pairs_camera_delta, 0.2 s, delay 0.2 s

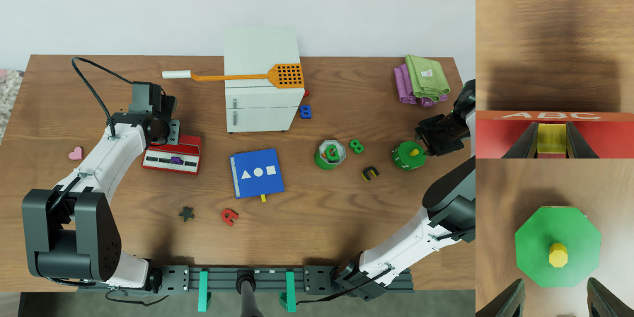R 543 -38 759, 17 30 94, 28 90 -33, 41. L -200 -78 761, 4 -7 100, 99 13 -4, 18. Camera 794, 1 -34 -94

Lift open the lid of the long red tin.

R: position x=+0 y=+0 z=+0 rotation rx=+0.0 ry=+0.0 rz=-0.1 grip=+1 | L: position x=+1 y=+2 z=+3 rotation rx=-0.7 ry=-0.2 rz=+0.0 grip=-2
